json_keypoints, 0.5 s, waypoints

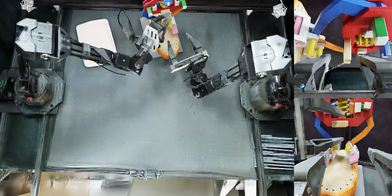R 182 -95 153, 86 42 28, 42 -90 6, 69. L 238 -49 194, 87 -49 -1, 0 -1 100, 50. Camera -284 22 937, 28 0 -96, 2 -100 1
{"right": {"points": [78.3, -145.3, 118.9, 163.0, -54.4, 149.8, 200.5, -134.7, 155.4]}, "left": {"points": [133.2, 10.4, 195.0, 237.6, -49.0, 229.1, 237.6, -48.2, 159.3]}}

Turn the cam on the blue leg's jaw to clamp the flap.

{"right": {"points": [78.3, -145.3, 118.9, 162.9, -54.2, 149.8, 200.6, -135.0, 155.4]}, "left": {"points": [110.0, 25.5, 199.6, 214.2, -33.2, 236.2, 215.0, -33.5, 166.1]}}
